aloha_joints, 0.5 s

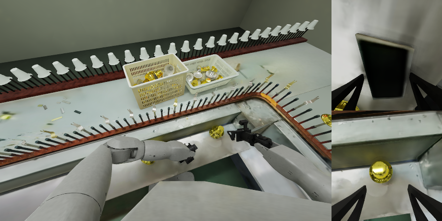R joints 32 -60 2 108 -58 -26 -8, 429 -433 221, 63 12 -77, 17 -99 -1, 79. L joints 40 16 -104 -80 87 52 -41, 298 -89 18, 1 1 -100, -85 -53 -1, 88. Torso joints -155. Base. Head 0 58. Camera 160 61 945, 53 0 -85, 0 -100 0
[0.701, 0.271, -1.820, -1.401, 1.518, 0.903, -0.709, 0.98, 0.565, -1.043, 0.039, 1.887, -1.013, -0.448, -0.144, 0.87, -0.155, 0.000, 0.000, 0.000, 0.000, 1.014]

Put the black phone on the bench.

[0.687, 0.302, -1.782, -1.488, 1.533, 0.922, -0.769, 1.00, 0.565, -1.043, 0.039, 1.887, -1.013, -0.448, -0.144, 0.89, -0.155, 0.000, 0.000, 0.000, 0.000, 1.014]
